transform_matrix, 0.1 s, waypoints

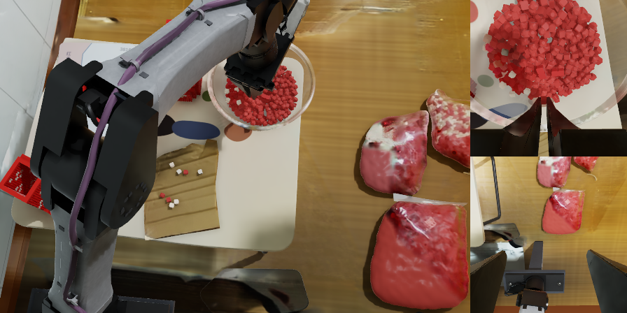R 273 -273 323, 47 0 -88, 1 -100 1, 87. L 383 22 67, 19 -9 -98, -40 -92 1, 5. Camera 50 -4 737, 30 7 -95, 8 -100 -4
right matrix: 0.883 0.008 0.469 0.273 0.010 -1.000 -0.002 -0.273 0.469 0.006 -0.883 0.323; gripper: 0.087
left matrix: 0.898 -0.397 0.188 0.383 -0.386 -0.918 -0.094 0.022 0.210 0.012 -0.978 0.067; gripper: 0.005

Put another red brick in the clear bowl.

right matrix: 0.883 0.008 0.470 0.273 0.010 -1.000 -0.002 -0.273 0.469 0.006 -0.883 0.324
left matrix: 0.930 -0.290 0.228 0.408 -0.283 -0.957 -0.065 0.023 0.237 -0.004 -0.972 0.050; gripper: 0.002
